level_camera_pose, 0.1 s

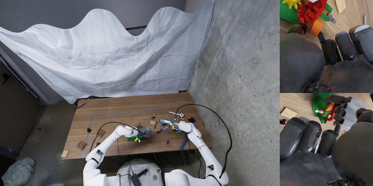R 118 1078 517, -52 77 -38, 28 -27 -92, 43, tips -73 -139 221, -72 -193 222, -31 -144 124, -10 -148 121, 4 -150 111. L 23 1216 545, -8 87 49, 97 -4 23, 26, tips -50 143 225, -48 178 226, -23 143 133, -4 147 129, 11 154 117. Camera 1311, -2 75 67, 100 3 0
R529769379448577462528473408043t500500500i500500500m500500500r500500500l500500500 L506804386492587549597496523026t500500500i500500500m500500500r500500500l500500500

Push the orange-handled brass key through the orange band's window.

R529769379448577462528473408045i500501500 L506804385492587549597496523028t500501500
